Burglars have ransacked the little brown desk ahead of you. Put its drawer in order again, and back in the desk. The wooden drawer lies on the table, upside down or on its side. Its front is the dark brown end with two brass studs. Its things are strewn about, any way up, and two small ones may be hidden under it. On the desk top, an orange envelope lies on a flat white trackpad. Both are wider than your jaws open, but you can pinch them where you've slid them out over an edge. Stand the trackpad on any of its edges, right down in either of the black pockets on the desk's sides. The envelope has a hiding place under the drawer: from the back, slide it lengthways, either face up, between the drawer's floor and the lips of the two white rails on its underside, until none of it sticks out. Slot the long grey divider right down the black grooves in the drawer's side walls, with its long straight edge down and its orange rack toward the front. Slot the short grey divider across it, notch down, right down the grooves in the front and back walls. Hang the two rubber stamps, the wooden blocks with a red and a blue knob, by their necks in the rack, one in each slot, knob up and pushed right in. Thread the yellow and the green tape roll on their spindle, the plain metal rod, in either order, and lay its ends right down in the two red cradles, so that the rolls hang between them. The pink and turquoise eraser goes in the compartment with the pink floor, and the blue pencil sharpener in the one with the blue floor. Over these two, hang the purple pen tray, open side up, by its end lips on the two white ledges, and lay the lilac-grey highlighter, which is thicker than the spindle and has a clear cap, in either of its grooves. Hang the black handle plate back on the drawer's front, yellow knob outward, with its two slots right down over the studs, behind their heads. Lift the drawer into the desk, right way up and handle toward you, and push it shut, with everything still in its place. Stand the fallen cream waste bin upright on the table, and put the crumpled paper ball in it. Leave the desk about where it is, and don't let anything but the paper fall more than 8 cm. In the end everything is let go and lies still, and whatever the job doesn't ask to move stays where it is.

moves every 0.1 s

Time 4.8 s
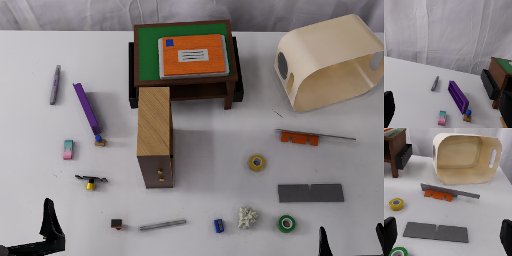C564 R576703295497526597600492505100 L424688301488502599598483512100

R496479505498499502500
R492458511497498505500
R489441519497498507494
R487437525496498507494
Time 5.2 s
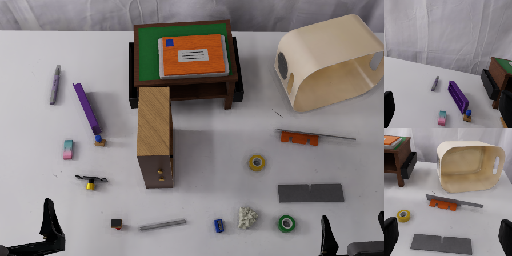C564 R574693298495528596600495507097 L424688301488502599598483512100

R486443531495498507493
R484447536495498507500
R482453541495498507495
R480457545495499507500
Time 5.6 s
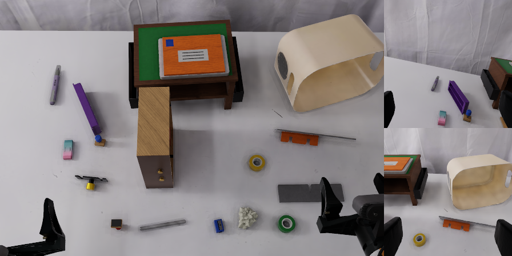C564 R568672311488533594599506510089 L424688301488502599598483512100

R482466543495499505495
R484474540496500505500
R485479537496499503500
R484482537496499504500
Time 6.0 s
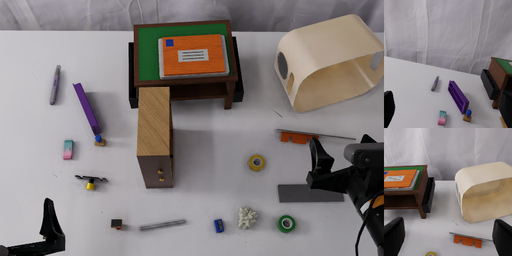C564 R562664324486537592599511511085 L424688301488502599598483512100

R483484538497499504500
R482486538497499504500
R481489539497500504493
R480492540496500504493
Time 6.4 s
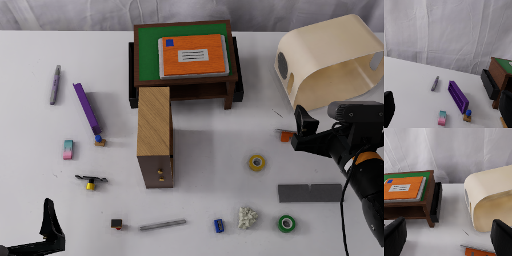C564 R556661337483541589598516511080 L424688301488502599598483512100

R480493539497500504500
R481496539497500503500
R480499539497499503500
R480500539497499503500
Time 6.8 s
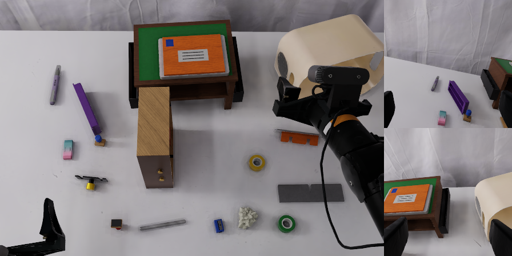C564 R549660351481544588597520511079 L424688301488502599598483512100

R479503538497500503494
R478505538497500503494
R478507537497500504500
R478510536497500503500
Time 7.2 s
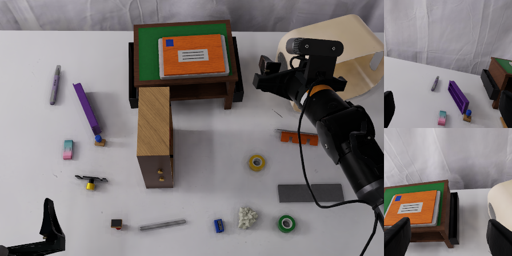C564 R542663363479547586597523511073 L424688301488502599598483512100

R478512535497500503500
R477513535497500503500
R478515534497500503494
R478517532497500503494
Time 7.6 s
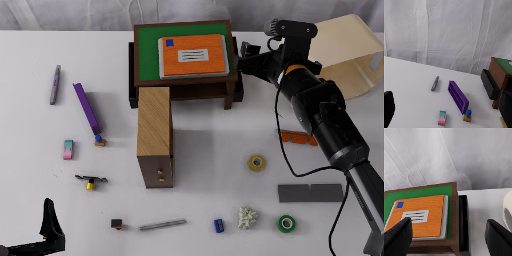C564 R535668374477549584596526510070 L424688301488502599598483512100

R478518531497500503500
R477520530497500503500
R477521528497500503500
R477523527497500503500
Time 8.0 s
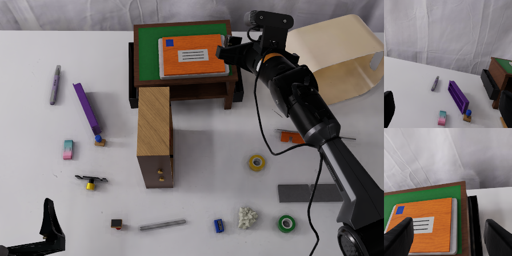C564 R527677385476552582595529510068 L424688301488502599598483512100

R477525526497500503495
R477526524497500503495
R479525522497500503500
R485516515498500502500
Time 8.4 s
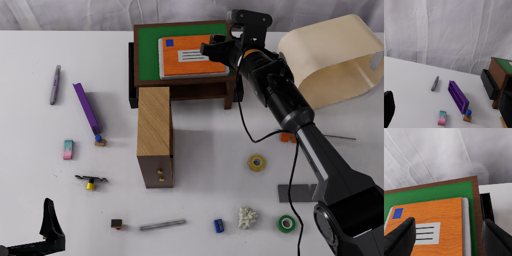C564 R519688393474555580594532509063 L424688301488502599598483512100

R488513512
R490511510499500502500
R490510509
R491509508
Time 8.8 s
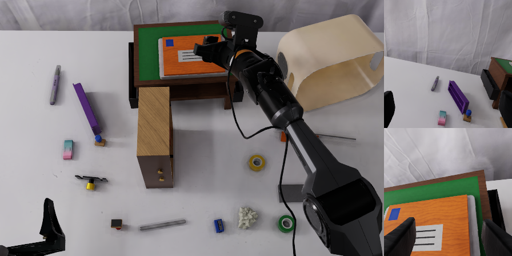C564 R516693396474556578594533508063 L424688301488502599598483512100

R492506507500500502500
R493503506
R494501506
R494501505
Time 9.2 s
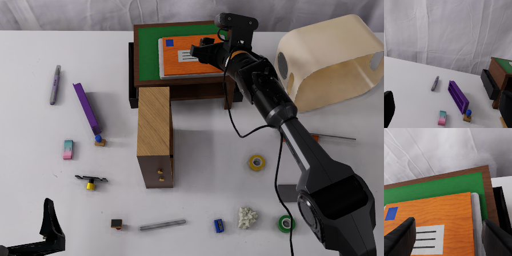C564 R515696397473557578594533508063 L424688301488502599598483512100

R494501505500500502500
R494501505
R495498504
R497498502
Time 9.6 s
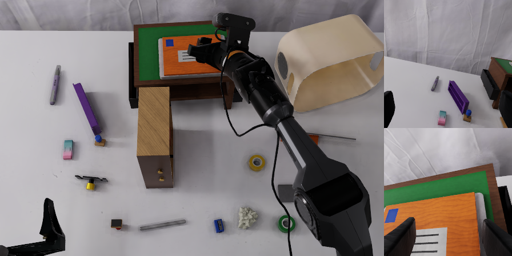C564 R513698399473557578593535508063 L424688301488502599598483512100

R498497501
R499496501
R499496501
R499496500
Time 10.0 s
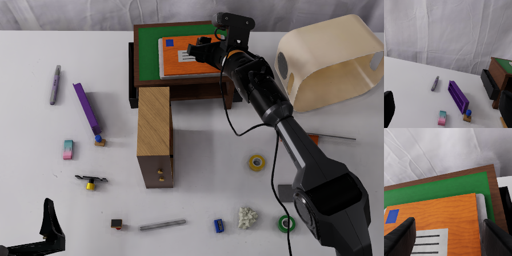C564 R513698399473557578593535508063 L424688301488502599598483512100

R500497500
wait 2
R503507501501501500500
R506516503
R505519503
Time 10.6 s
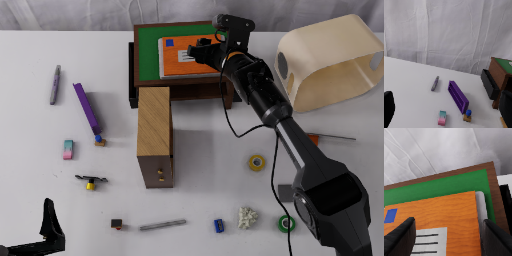C564 R513700399472556578593536507063 L424688301488502599598483512100

R503516502
R503512502
R503510501
R500508500
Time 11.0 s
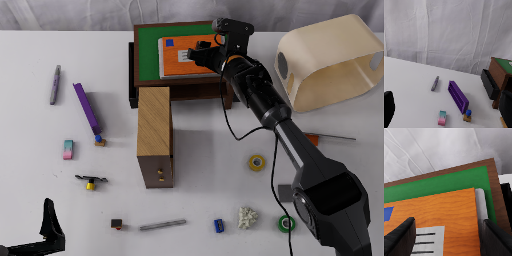C564 R513701399472555579593536508063 L424688301488502599598483512100

R496508499
R491508499
R488508499
R484508498
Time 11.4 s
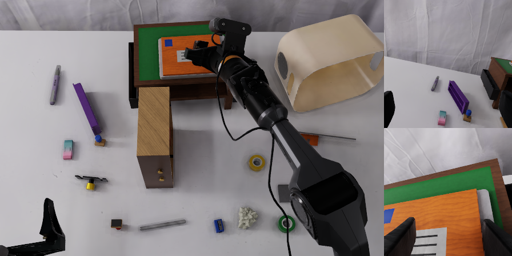C564 R511701400473554579593536507063 L424688301488502599598483512100

R483508497
R482508497
R481508497
R482508497
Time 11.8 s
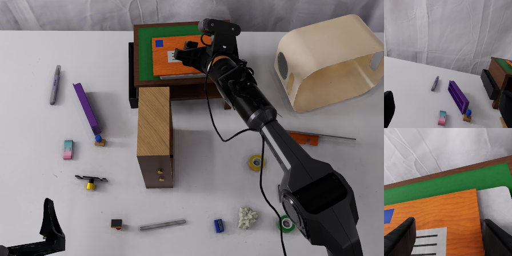C564 R505701399473554579593536507063 L424688301488502599598483512100

R484508496
R489508497
R494508498
R499502499
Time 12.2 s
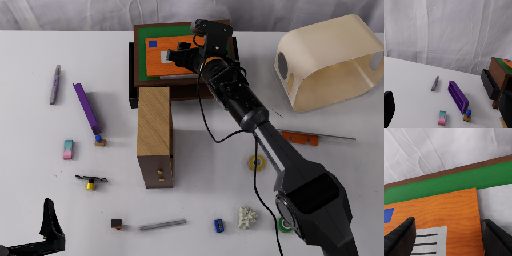C564 R502701399473554579593536507063 L424688301488502599598483512100

R502496499
R505489499
R508482499500499499500
R516487499501493499500
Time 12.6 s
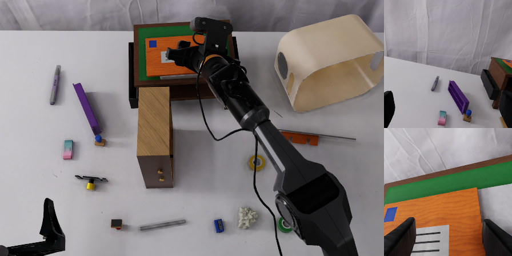C564 R502700398473556578593536507063 L424688301488502599598483512100

R524491500501489499500
R528495502502488499500
R526499502502490499500
R521500501502491499500
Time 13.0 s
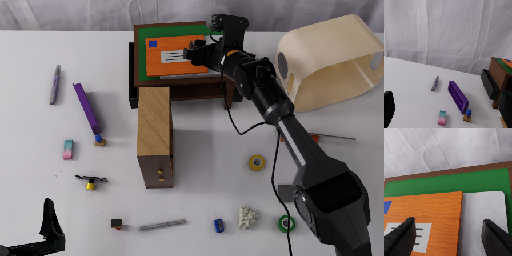C564 R509699398462557573591536519063 L424688301488502599598483512100

R516499500502492499500
R514498500502494499500
R514498501502495499500
R514499501501495499500
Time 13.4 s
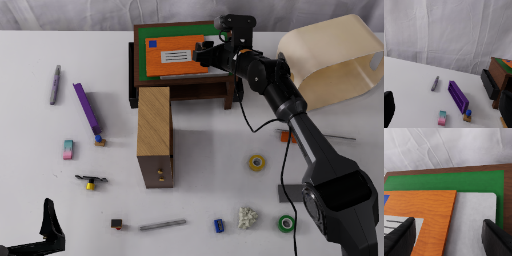C564 R512699398457556571590536527063 L424688301488502599598483512100

R514500500501495499500
R514501499500496499500
R511501499
R507500499
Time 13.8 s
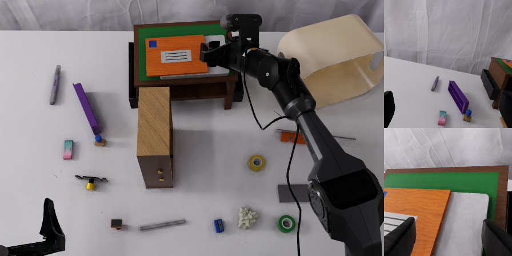C564 R515699398454555569588536531063 L424688301488502599598483512100

R506499499
R505499499
R505499499
R505499499
R505499500
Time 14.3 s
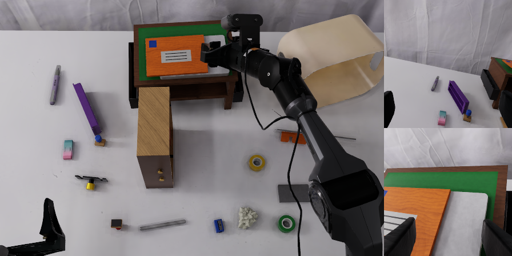C564 R515698398454556569588535531063 L424688301488502599598483512100

R504500500
R502501500
hold
hold
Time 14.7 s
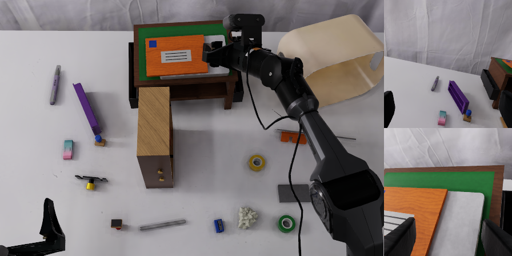C564 R516699398454556569589535531063 L424688301488502599598483512100

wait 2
R499510500
R499521500
R499522501
R499518502
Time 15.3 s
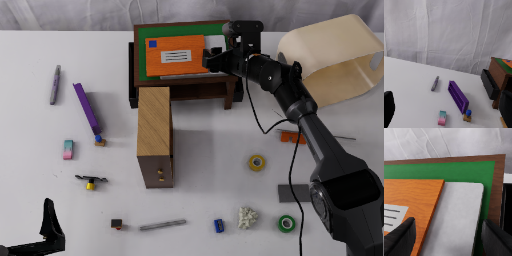C564 R516703397454556568588535531063 L424688301488502599598483512100

R499512503
R499510503
R496509502
R493508501
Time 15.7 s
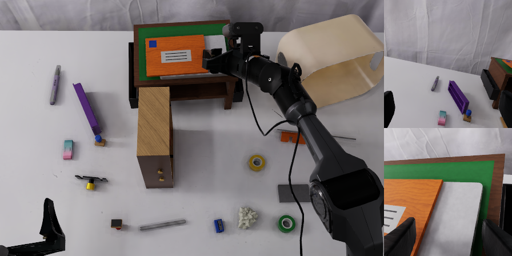C564 R516704397453555569588535531063 L424688301488502599598483512100

R487508500
R482508500
R478507500
R476507499
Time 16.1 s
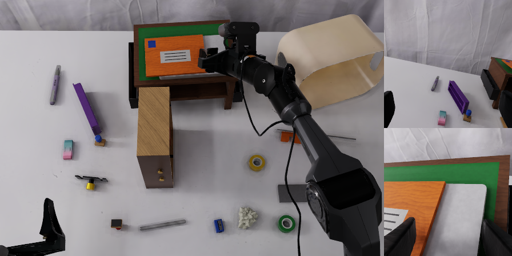C564 R514704398455555570589535530063 L424688301488502599598483512100

R474507498
R471508496
R468508494
R467507494
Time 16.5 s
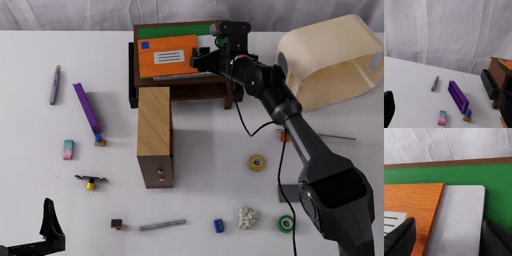C564 R509704399456555571589534529063 L424688301488502599598483512100

R467507494
R468508494
R469508493498498500500
R469508493498498500500
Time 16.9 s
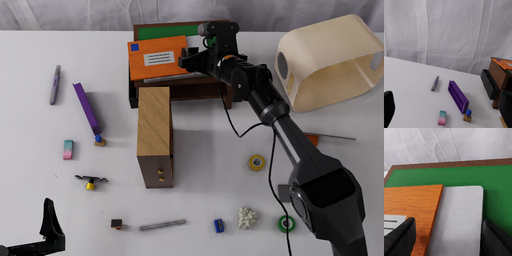C564 R503704399456554571589534529063 L424688301488502599598483512100

R468507492498498500500
R468507492498498500500
R468508492498497500500
R468507492498498500500
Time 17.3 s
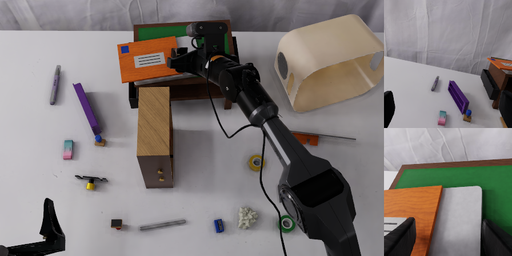C564 R497704398455554571589534530063 L424688301488502599598483512100

R469508492
R470508492
R475508492
R480508492
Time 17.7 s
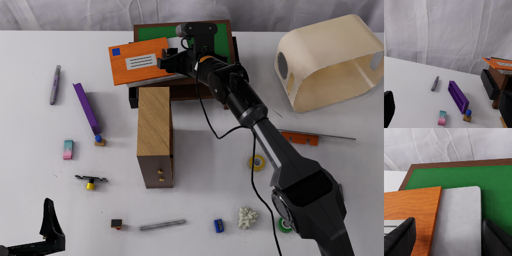C564 R493704398456555571589534529063 L424688301488502599598483512100

R487502493
R491496494
R495488495
R498480496
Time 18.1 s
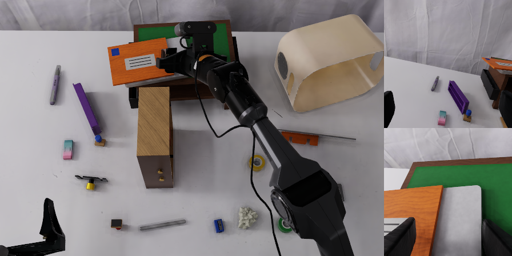C564 R492703397456557569589534529063 L424688301488502599598483512100

R498483497
R496488498
R496492499
R496494499
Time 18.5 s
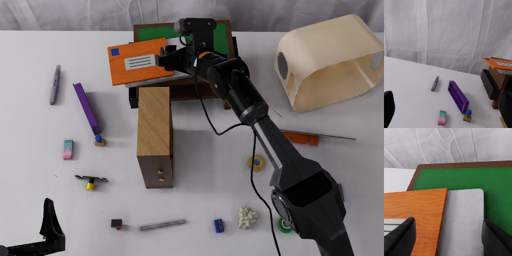C564 R492700396455557569589535530063 L424688301488502599598483512100

R496494499
R496494499
R497495499
R498497500
R498498500
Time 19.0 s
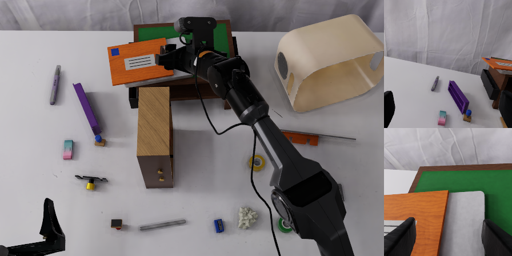C564 R492699396455556569589535530063 L424688301488502599598483512100

R499499500
hold
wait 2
R513498494499505504495
R527495488497510507495
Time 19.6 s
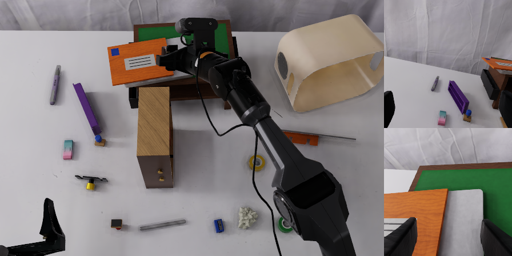C564 R494699395455557569589536528060 L424688301488502599598483512100

R527493488498511508500
R533489489499513510500
R539489489500515512500
R535493491501513510500
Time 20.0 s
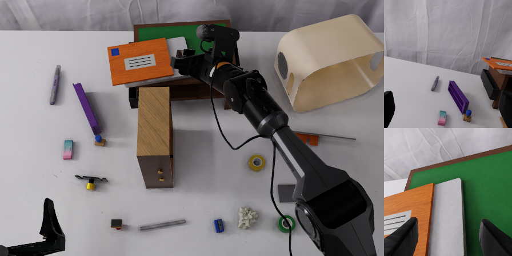C564 R501696389458554573588545517059 L424688301488502599598483512100

R535492489502513511494
R537492485503513513494
R529494488503510510500
R528493486504510513500
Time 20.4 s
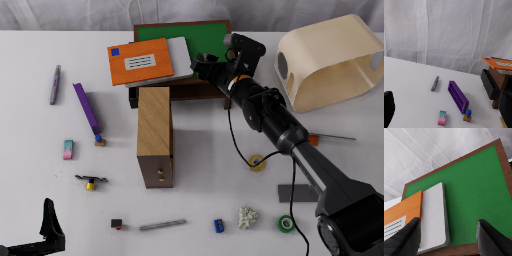C564 R512693384462547580581558504054 L424688301488502599598483512100

R528493481504510515500
R526495474505510519495
R521495471505509521495
R512497468504506524495
